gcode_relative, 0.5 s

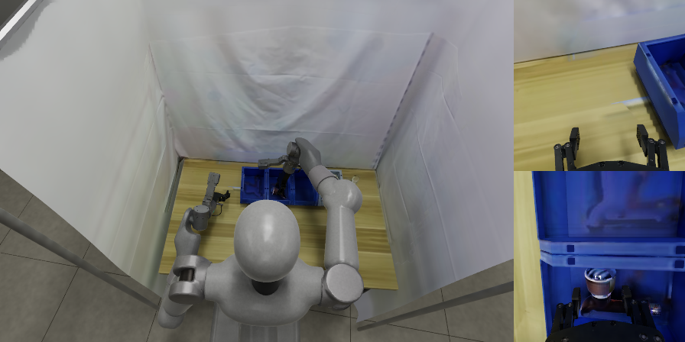R 524 -59 47, -20 24 -95, 98 7 -19, 51. L 458 218 89, 80 -12 -58, -15 -99 0, 70. Camera -190 33 1282, 55 1 -84, 7 -100 3

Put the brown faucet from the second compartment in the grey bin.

T1 G91 G1 X-2.3 Y2.6 Z-12.4 A0.0 B0.0 C0.0 S51.8
